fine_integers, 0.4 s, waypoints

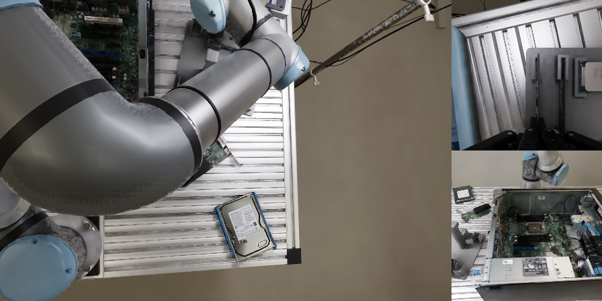R 392 514 60, 0 1 -100, -23 -97 -1, 3. Camera 197 149 867, 20 7 -98, 98 -3 20
39244,51364,6012,-31134,3669,-32,347

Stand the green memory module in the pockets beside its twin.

39140,51365,5575,-31126,3671,-41,32
